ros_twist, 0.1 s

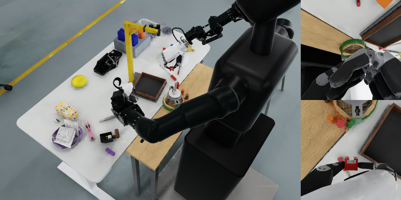R 428 -110 123, -19 18 -97, 67 74 0, 21, tips -15 123 191, -16 172 200, -26 128 150, -48 134 143, -69 139 137. L 421 196 158, -35 -62 -70, 80 -59 11, 20, tips 57 135 191, 60 178 200, 60 135 146, 80 139 136, 101 145 128. Camera -145 775 1143, 40 -48 -78, -77 -64 0

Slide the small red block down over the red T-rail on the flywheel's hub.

right_twist: {linear: {x: -0.014, y: 0.055, z: 0.013}, angular: {x: 0.00, y: 0.01, z: 0.34}}
right_gripper: {position: 0.000}
right_thumb: {thumb_x: 0.000, thumb_y: 0.000, thumb_z: 0.000}
right_index: {index_x: 0.000, index_y: 0.000, index_z: 0.000}
right_middle: {middle_x: 0.000, middle_y: 0.000, middle_z: 0.000}
right_ring: {ring_x: 0.000, ring_y: 0.000, ring_z: 0.000}
right_little: {little_x: 0.000, little_y: 0.000, little_z: 0.000}
left_twist: {linear: {x: 0.000, y: 0.000, z: 0.000}, angular: {x: 0.00, y: 0.00, z: 0.00}}
left_gripper: {position: 0.024}
left_thumb: {thumb_x: 0.000, thumb_y: 0.000, thumb_z: 0.000}
left_index: {index_x: 0.000, index_y: 0.000, index_z: 0.000}
left_middle: {middle_x: 0.000, middle_y: 0.000, middle_z: 0.000}
left_ring: {ring_x: 0.000, ring_y: 0.000, ring_z: 0.000}
left_little: {little_x: 0.000, little_y: 0.000, little_z: 0.000}
